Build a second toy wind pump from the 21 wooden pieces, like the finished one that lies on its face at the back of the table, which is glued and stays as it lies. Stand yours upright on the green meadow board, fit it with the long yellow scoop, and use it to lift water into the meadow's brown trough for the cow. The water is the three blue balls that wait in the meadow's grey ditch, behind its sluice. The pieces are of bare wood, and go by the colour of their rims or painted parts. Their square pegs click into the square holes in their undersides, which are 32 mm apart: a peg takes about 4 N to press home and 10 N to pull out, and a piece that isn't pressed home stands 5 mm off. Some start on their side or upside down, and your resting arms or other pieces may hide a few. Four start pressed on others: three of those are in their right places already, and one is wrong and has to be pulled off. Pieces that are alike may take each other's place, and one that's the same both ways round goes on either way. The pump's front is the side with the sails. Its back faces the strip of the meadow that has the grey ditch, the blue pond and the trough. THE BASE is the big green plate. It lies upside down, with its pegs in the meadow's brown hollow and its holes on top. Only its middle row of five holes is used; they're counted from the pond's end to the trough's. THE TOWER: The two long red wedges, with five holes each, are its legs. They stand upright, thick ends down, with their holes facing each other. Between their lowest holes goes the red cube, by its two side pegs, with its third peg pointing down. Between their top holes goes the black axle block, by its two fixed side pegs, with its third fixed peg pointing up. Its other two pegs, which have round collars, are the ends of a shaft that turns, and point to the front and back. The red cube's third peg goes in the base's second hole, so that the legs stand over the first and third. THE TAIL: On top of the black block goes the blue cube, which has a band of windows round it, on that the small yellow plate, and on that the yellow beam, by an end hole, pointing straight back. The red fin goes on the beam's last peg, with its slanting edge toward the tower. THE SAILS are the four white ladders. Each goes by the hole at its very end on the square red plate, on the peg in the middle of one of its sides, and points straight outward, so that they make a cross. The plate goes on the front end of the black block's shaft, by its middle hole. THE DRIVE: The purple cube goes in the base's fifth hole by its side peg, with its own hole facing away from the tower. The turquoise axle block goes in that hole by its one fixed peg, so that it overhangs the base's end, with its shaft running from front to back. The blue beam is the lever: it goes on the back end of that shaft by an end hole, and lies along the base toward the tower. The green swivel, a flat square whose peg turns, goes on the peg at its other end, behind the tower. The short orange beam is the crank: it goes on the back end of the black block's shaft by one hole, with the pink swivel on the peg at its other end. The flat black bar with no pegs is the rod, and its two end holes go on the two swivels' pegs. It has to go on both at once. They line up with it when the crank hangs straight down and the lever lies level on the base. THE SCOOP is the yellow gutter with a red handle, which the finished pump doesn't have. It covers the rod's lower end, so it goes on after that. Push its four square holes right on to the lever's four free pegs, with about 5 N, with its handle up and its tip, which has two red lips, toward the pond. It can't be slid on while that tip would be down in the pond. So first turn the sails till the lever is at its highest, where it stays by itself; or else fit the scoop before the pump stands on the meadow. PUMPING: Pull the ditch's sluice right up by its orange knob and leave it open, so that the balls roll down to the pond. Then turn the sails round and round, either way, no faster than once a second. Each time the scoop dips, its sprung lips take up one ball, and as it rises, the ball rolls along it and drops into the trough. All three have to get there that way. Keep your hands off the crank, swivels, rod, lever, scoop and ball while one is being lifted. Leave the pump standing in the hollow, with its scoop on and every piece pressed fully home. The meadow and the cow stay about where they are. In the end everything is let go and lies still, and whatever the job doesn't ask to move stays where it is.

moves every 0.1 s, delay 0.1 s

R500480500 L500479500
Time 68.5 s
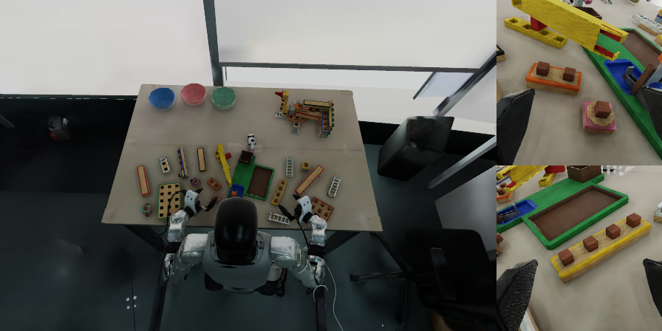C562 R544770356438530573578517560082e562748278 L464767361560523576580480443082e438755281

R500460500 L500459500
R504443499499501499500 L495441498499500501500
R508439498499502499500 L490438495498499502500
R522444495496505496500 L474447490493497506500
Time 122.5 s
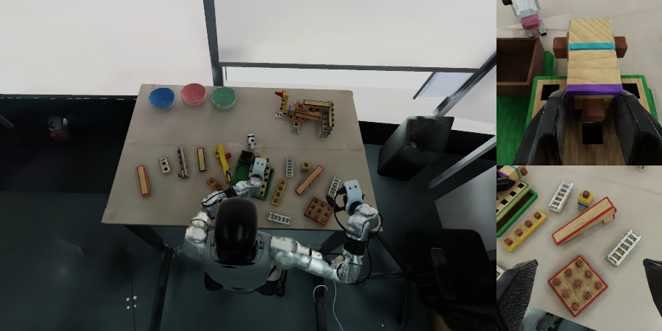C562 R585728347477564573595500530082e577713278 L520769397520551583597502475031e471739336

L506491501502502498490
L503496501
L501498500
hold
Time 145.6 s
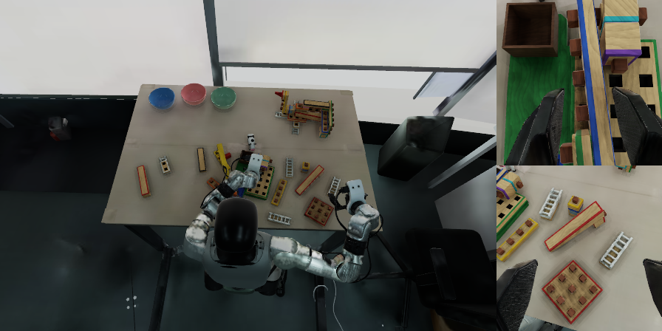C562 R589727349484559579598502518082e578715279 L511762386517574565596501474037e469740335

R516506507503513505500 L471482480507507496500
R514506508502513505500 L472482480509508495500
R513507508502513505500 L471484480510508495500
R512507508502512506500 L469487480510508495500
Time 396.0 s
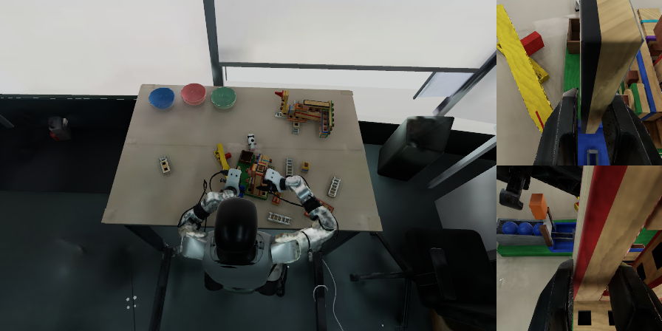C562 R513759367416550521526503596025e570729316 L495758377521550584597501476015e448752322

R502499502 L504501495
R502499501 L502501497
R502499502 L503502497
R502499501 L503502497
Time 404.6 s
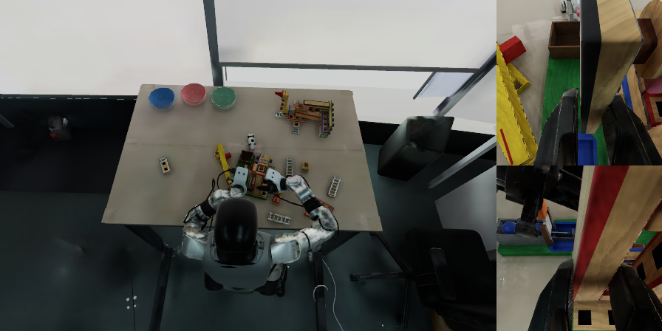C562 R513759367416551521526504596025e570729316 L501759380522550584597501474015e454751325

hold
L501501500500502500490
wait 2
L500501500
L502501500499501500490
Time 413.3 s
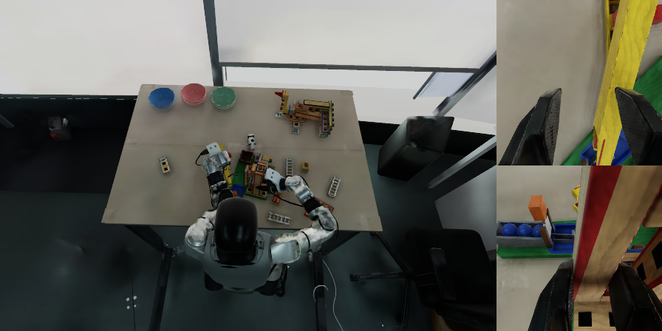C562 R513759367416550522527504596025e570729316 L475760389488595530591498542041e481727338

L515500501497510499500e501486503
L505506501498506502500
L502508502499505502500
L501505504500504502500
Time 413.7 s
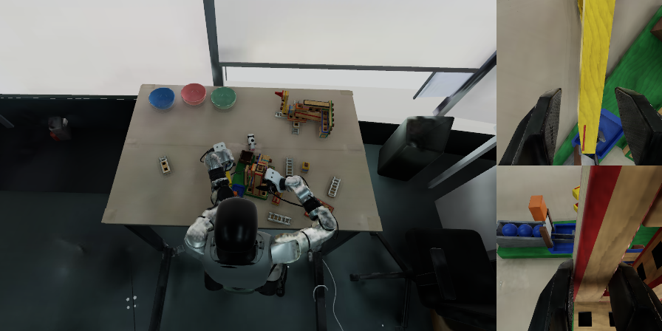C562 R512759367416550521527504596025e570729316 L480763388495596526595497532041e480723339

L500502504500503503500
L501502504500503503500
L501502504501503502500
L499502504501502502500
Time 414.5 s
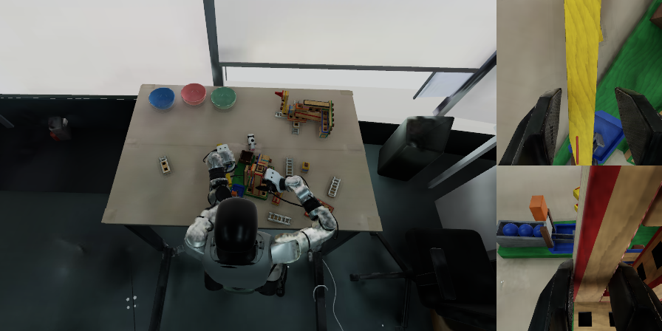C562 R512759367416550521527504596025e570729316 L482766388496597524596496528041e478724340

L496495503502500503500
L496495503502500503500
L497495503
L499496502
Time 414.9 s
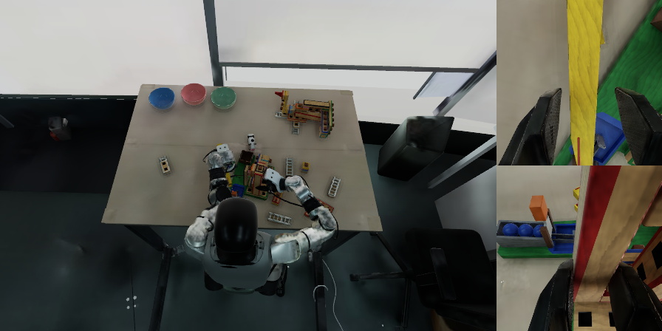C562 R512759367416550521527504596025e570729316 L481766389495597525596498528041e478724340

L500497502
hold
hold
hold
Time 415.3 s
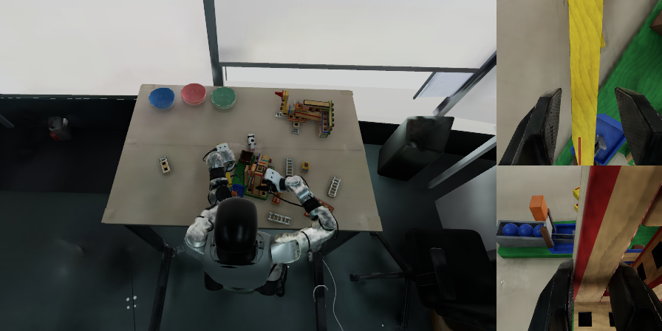C562 R512759367416550521527504596025e570729316 L481765389494596526596498528041e478724340

L499511501499501500500
L497523501499501502500
L497528501
L498525502
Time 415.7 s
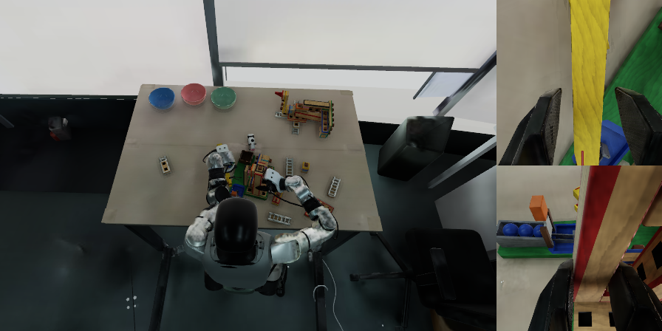C562 R512759367416550521527504596025e570729316 L481771390494597525596499527041e476726340

L497518503
L498515501
L499509500
L498505499
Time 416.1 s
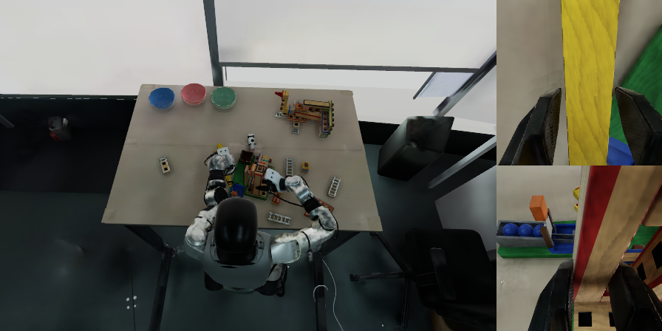C562 R512759367416550521527504596025e570729316 L481776390494596526596499527041e474728340

L498503499499500501460
L498503499499500501460
L499502499499500501473
L499502499500499500480
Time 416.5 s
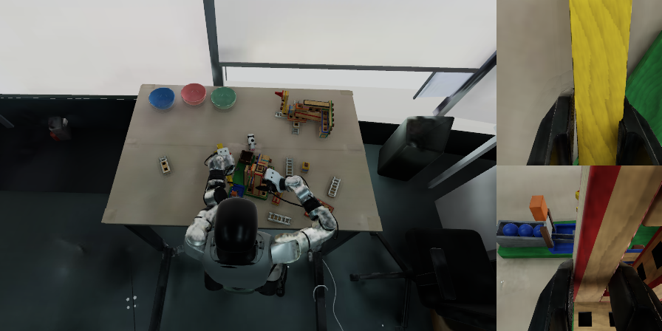C562 R512759367416550521527504596025e570729316 L480776391493596525596500527020e474728340

L499502499500499500480
L499501499500500500480
L499496499
L499490499
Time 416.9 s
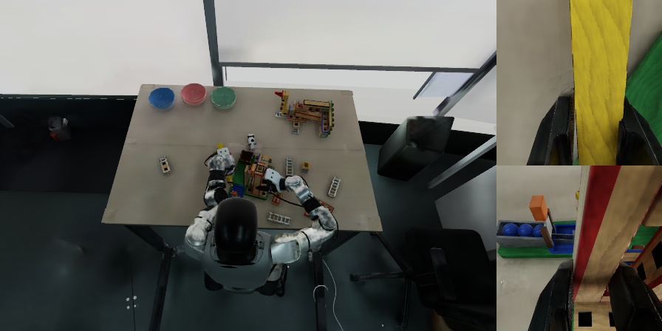C562 R512759367416550521527504596025e570729316 L480776390493596525596500527020e474727340

L500481500
L501474502
L501481501
L503491500
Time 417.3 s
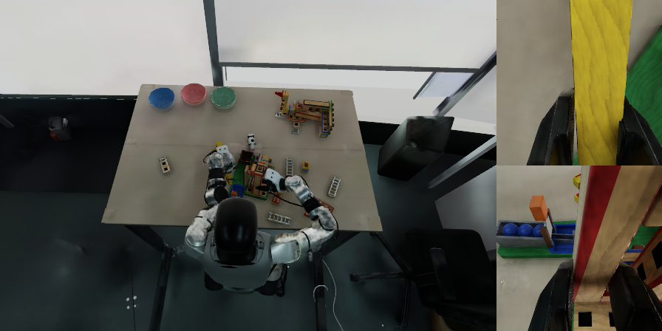C562 R512759367416550521527504596025e570729316 L479770390491596525596502527020e475726340

L502496501
L502497502
L502497502
L502497502
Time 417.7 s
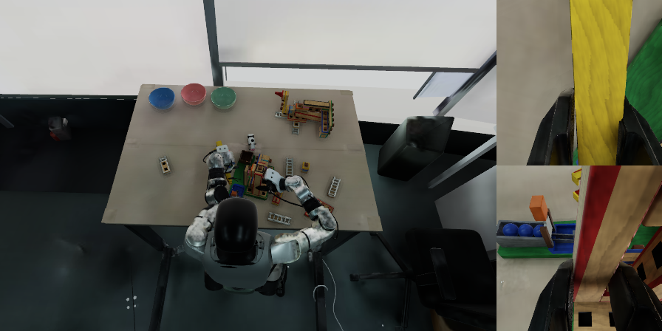C562 R512759367416550521527504596025e570729316 L480770390492597524596501527020e475725340

L501497502
L500498501
L500498501
hold
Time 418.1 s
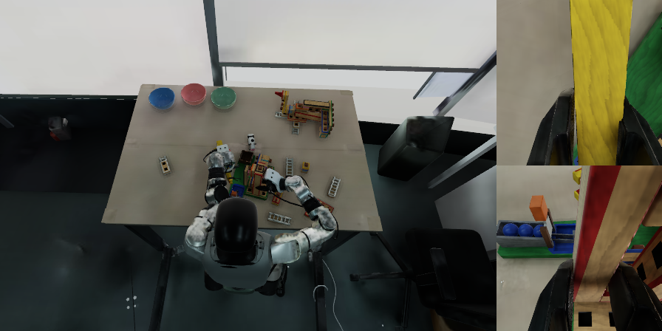C562 R512759367416550521527504596025e570729316 L480769390492596525596500527020e475725340

hold
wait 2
L500500501e499500500
L498497504502500499490e498499501
L495492508505500499490e496499501
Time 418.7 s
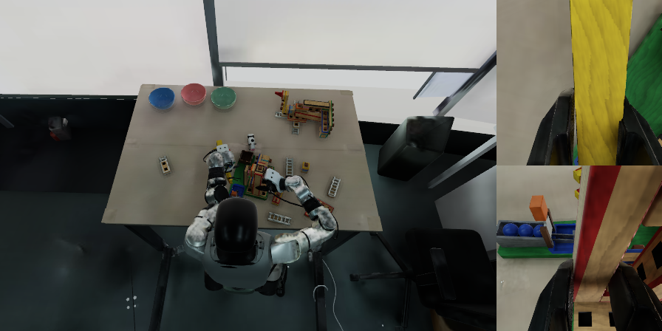C562 R512759367416550521527504596025e570729316 L480769391492596526596500527020e475725341

L492486513508500499490e494498502
L489481517510500499490e491497502
L488478519512501499490e489497503
L488473521514502499490e488496503
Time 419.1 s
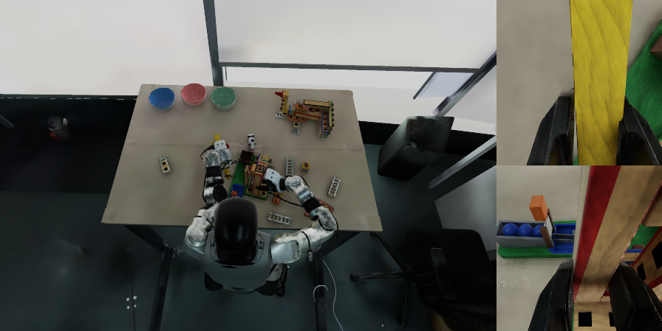C562 R512759367416550521527504596025e570729316 L477763396494593536596496526020e472724341

L489470522515504500490e486495503
L490468521516506501490e485495503
L492466520516508502490e484495502
L495466517516510502490e483494502
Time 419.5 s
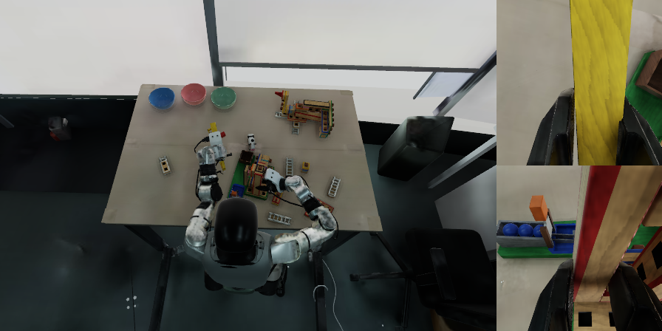C562 R512759367416550521527504596025e570729316 L473752404496585553598492519020e467722343

L498468513514512503490e482494501
L503471509512515504490e483494500
L505477505510517505490e483494500
L507482500507518506490e482494499
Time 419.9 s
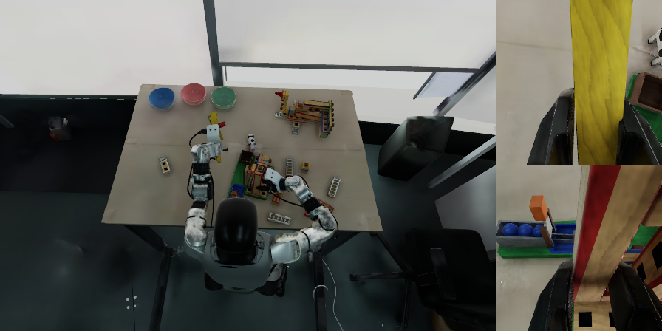C562 R512759367416550521527504596025e570729316 L471742408502576565600495503020e461720343

L509489496504518507490e482495498
L510499490500519507490e482495497
L511506486497519506490e482496496
L508513482494518506490e482497496
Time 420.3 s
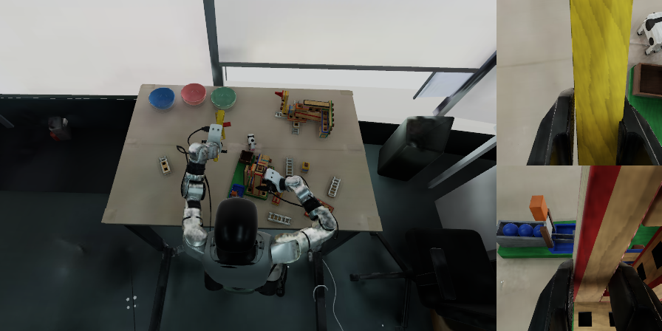C562 R512759367416550521527504596025e570729316 L473740405508575566598505482020e454718342

L506521477490517505490e483497495
L503525474487515504490e484497495
L500529470485513503490e485498494
L498530468484511502490e486498494
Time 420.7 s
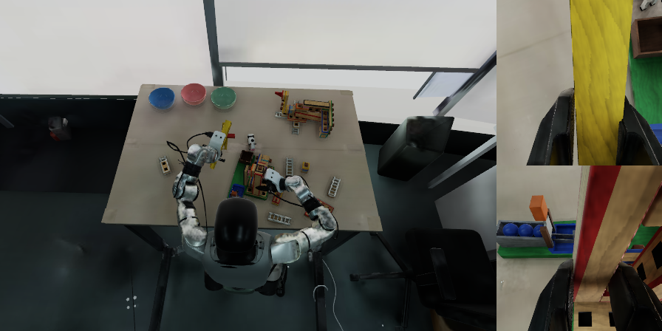C562 R512759367416550521527504596025e570729316 L472749397512585552592510463020e448716341

L496527468484509501490e486498494
L495526468484507500490e488498495
L494523470485505499490e490499495
L495518473486503498490e491499495
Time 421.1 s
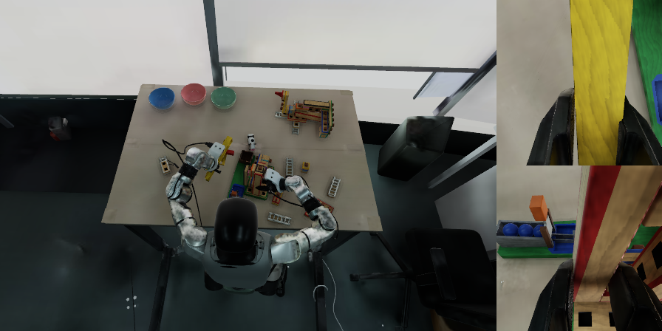C562 R512759367416550521527504596025e570729316 L469759386512593534588506454020e444715339

L496514477488502498490e494499497
L497509483491501498490e495499497
L499503491496500498490e496499498
L502499497e498500499
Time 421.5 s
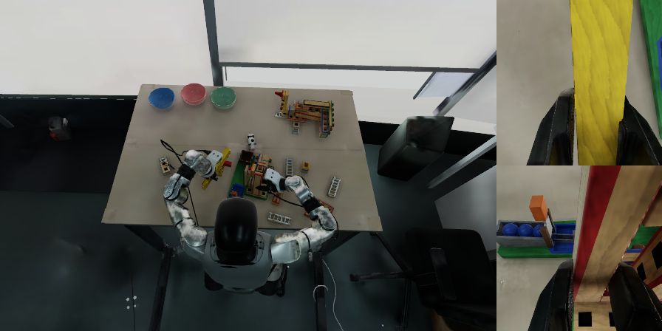C562 R512759367416550521527504596025e570729316 L466764378511597521587501451020e442715338

L503497501501499497490
L503496503501499497490
L503496503501499497490
L502496503502499497490
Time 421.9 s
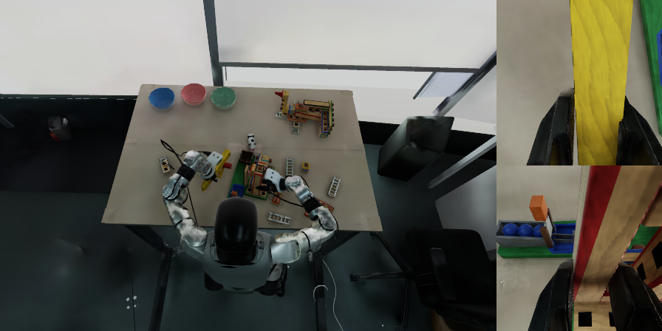C562 R512759367416550521527504596025e570729316 L467764378512597520587500451020e441715338

L502496504502499497490
L502496503
L501498502
hold
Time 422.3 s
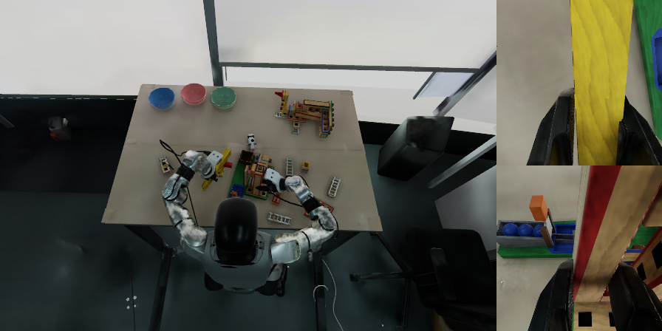C562 R512759367416550521527504596025e570729316 L467763378514597521587498451020e441715338

hold
hold
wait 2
L500508501
L500514502
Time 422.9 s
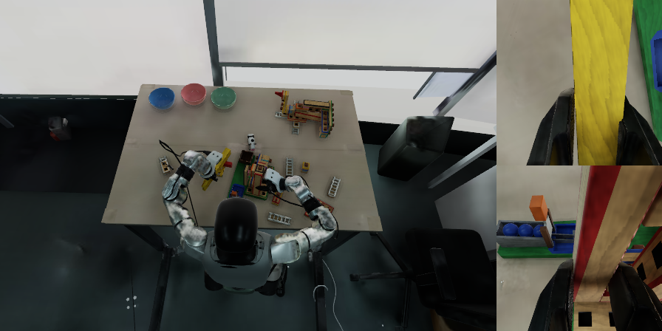C562 R512759367416550521527504596025e570729316 L467764378514597521588497452020e441716338

R501500500 L500516502
R500500500 L501512502
R500500500 L501510501
R501500501 L501509500
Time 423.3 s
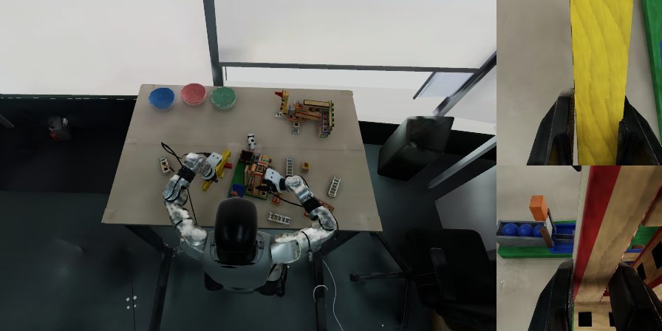C562 R512759367416550521527504596025e570729316 L467768379514597522588498452020e441718338

R501501501 L500510499
L501509500e500498500
L501509500e500497500
L501509500
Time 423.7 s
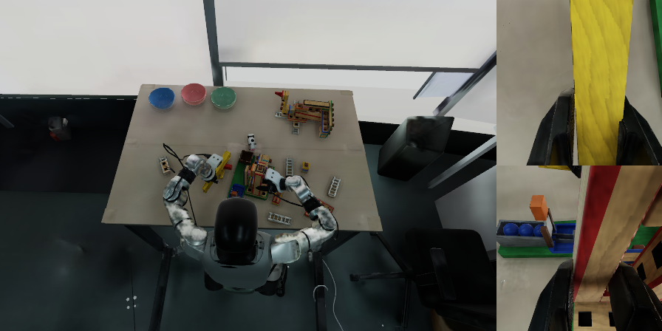C562 R513759367416550521526504596025e570729316 L466771380513597522588499452020e441718338

L502506499
L501503499
L501502499
hold
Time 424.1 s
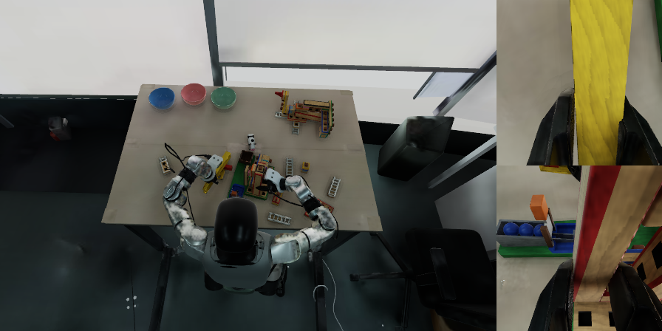C562 R513759367416550521526504596025e570729316 L467773379514597522588499452020e441718338

hold
hold
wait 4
L500503499500499499490
L500505499
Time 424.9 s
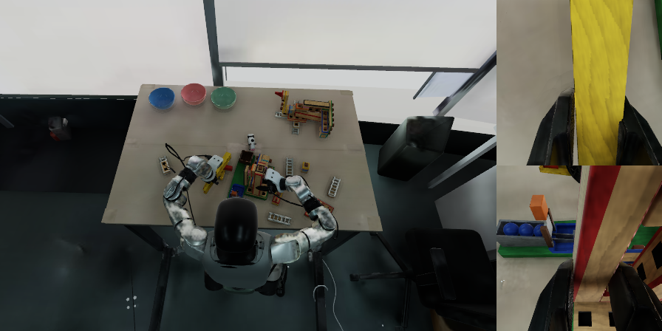C562 R513759367416550521526504596025e570729316 L467773379514597522588499452020e441719338

L500507498
L500506500
L500506500
L499506501
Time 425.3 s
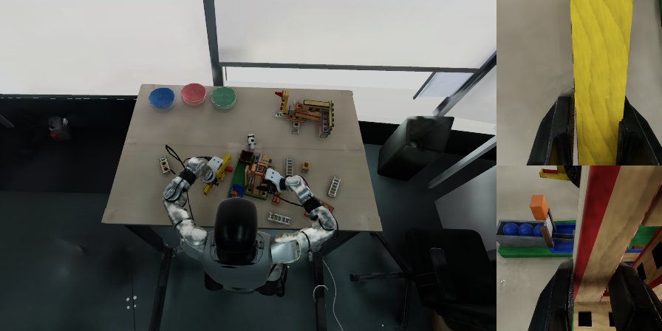C562 R513759367416550521526504596025e570729316 L468775379515597521588497453020e441720337

L499507500
L499505499
L500500500500500500490
hold
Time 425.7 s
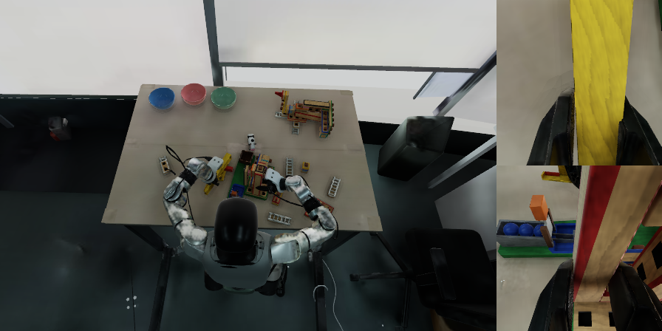C562 R513759367416550521526504596025e570729316 L468776379515596522588497452020e441720337

hold
hold
R500500500500499500522 L500501500500500500523
R500500500500499500522 L500501500500500500523
R500500500501500500518 L500500500500500500518
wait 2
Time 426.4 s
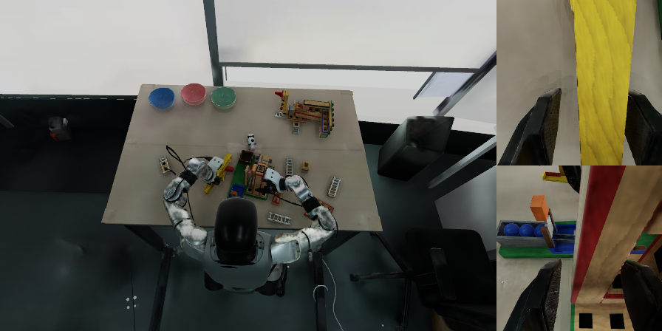C562 R512759367415549520525504597044e570729316 L468776379515596522588497452041e441720337

hold
hold
R512494499 L498489498
R522488497500501500500 L497478497
R526488501500507500500 L498466494502501498500
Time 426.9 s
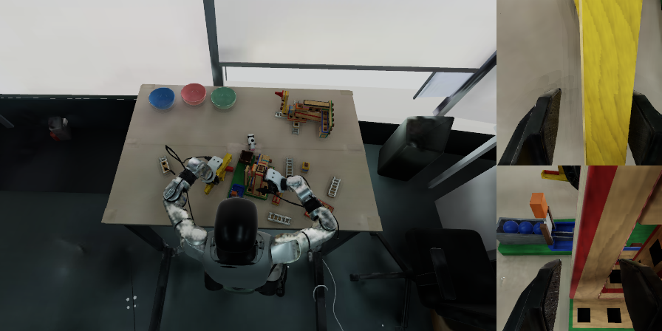C562 R517758367417551522527503596044e571728314 L466773379514596523588498453041e439719336

R522490505500512501500 L499461492504502496500
R519494507500513502500 L499463491505502496500
R520496511500516501500 L499464488510503493500
R523497514500520501500 L497465485514504491500
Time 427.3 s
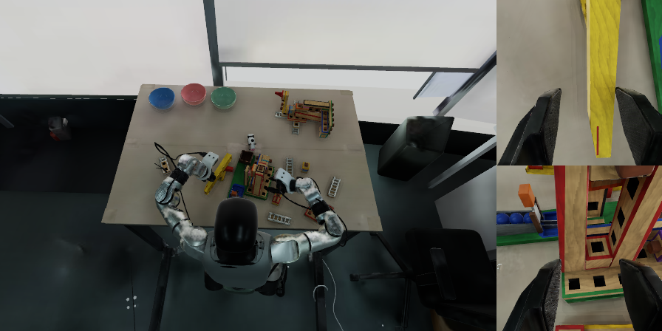C562 R525756368421551534541503591044e574725309 L463760377518594529588498453041e433714331

R525498516500523501500 L497469484518505489500
R525499516501523501500 L501473485520506488500
R524500516501523501508 L500478485521506488500
R524500516501523501508 L498479488522506489500
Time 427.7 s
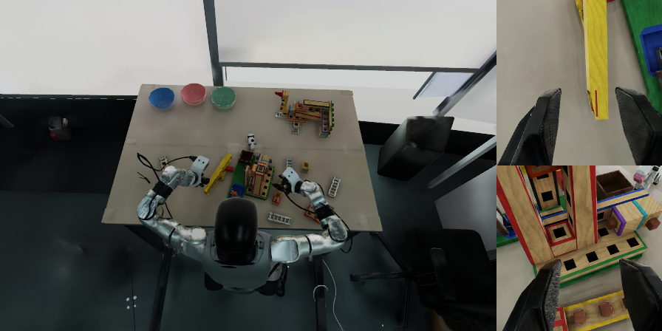C562 R534757373434551555564502576047e576723305 L458753370530584546587496451041e422711317

R524500516500523501505 L499489489522506489500
R525501516500523500500 L500499490523507489500
R525502516500524500500 L505499495517506492500
R526503516500524500500 L509494501511505494500
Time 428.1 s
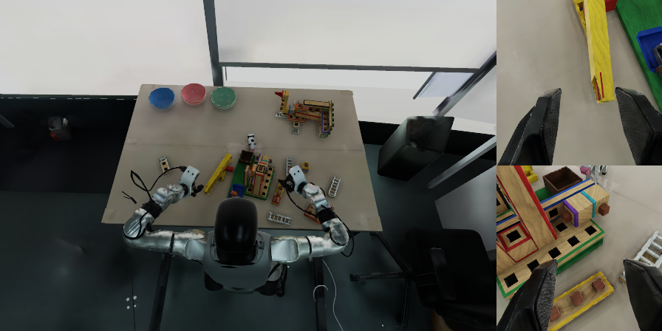C562 R543758379452551571583501555051e576724303 L455753366541568561584497446041e418704302

R525503515500523500500 L506495502504502497500
R525504515500523500500
R527505515500524500500e496514502 L498502499
R527506515500524500500e494516504 L498502499
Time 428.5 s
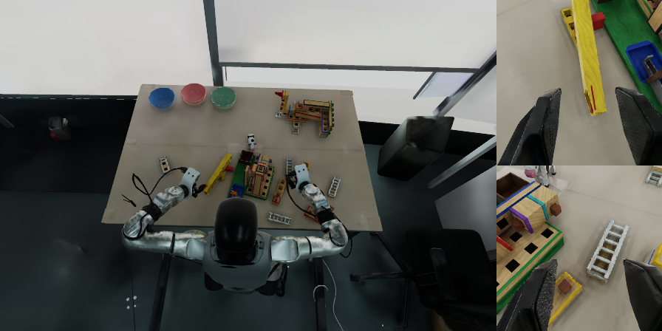C562 R551759384473551582595501530051e576726303 L457751366544564562583497444041e418703301

R529506515500524500500 L499502499
R529506515499524499500 L499502499
R528507515500524499500
R526508514500522499500
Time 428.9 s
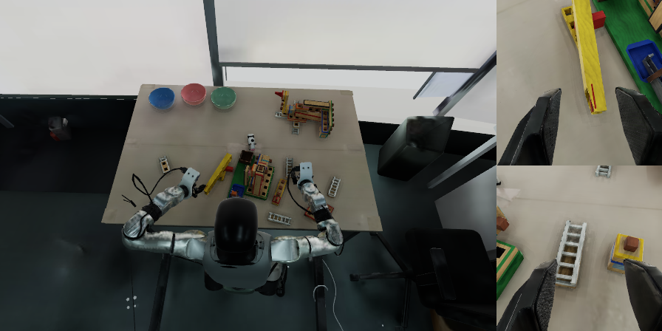C562 R561761389498550586600500502051e573731306 L457752366544565562583497445041e418703301

R519507509499515499500
R514508508499509499500
R509511507499506500500
R506513506500505500500
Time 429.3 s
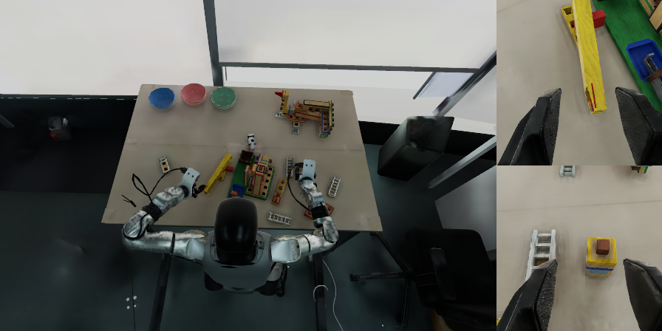C562 R566764392511551585599501487051e571734309 L457752366544565562583497445041e418703301

R506509506500504499500
R505507505500503498500
R504506505
R503507504500502499500
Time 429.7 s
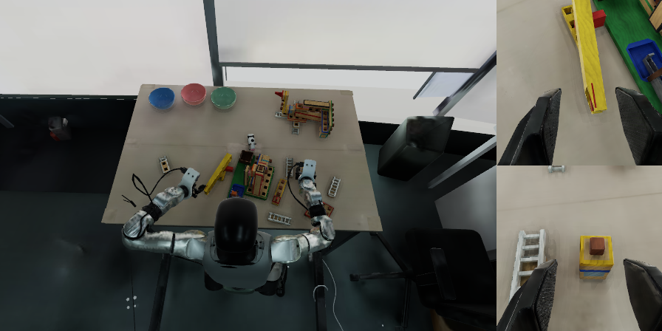C562 R568767394515551585598500483051e569736311 L457752366544565562583497445041e418703301

R503507505500502499500
R502506504
R501503503
hold
